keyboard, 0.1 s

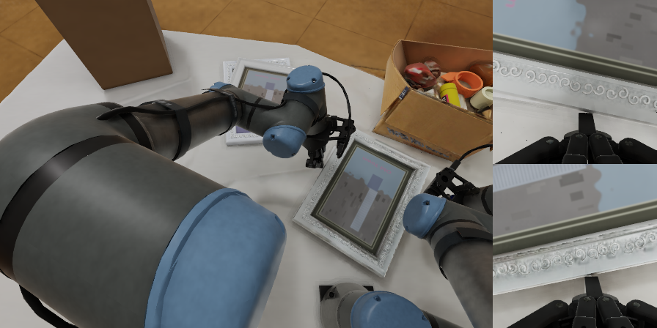R 448 682 157, -13 99 10, 72 2 69, 0. L 210 688 321, 31 93 -20, -39 -6 -92, 0. Camera 745, -1 91 43, 100 1 0

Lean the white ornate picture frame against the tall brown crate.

R> a13 r6 w9 i1 q1 l1 L> a15 r6 w5 i2 q1 l1 x1
